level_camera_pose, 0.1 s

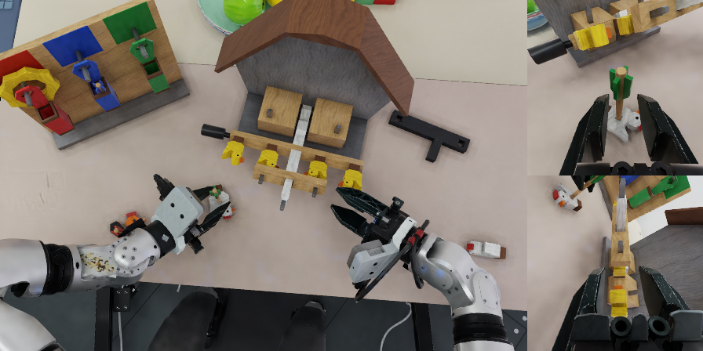R 111 709 135, -77 26 58, 11 -85 52, 32. L -71 761 149, 68 43 59, 65 0 -76, 28. Camera 820, 0 97 24, 100 0 0
R528677284423526558511415552032 L482690287568543559565500424028

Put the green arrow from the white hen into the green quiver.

R528677284423526558511415552033 L482690288567543560566500425000
